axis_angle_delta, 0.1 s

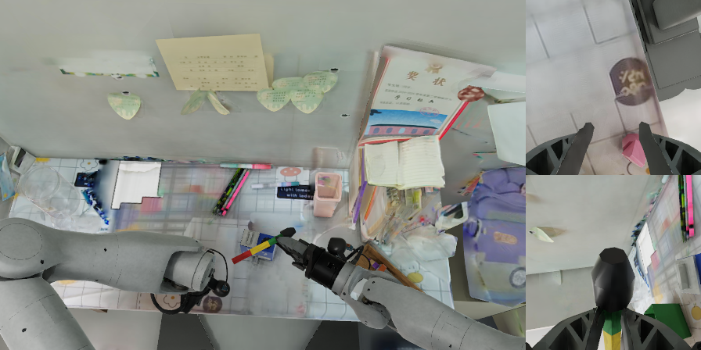R 365 -45 190, 52 84 -16, -16 -9 -98, 14. L 268 134 63, 0 0 -100, -94 33 0, 40. Camera 66 -32 1227, 41 2 -91, 4 -100 -1

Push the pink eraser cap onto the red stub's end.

right position: 0.0 0.0 0.0; rotation: -0.03 0.60 0.80 0.1; gripper: 0.0
left position: -0.1 0.8 0.0; rotation: -0.04 -0.62 -0.78 0.2; gripper: 4.0
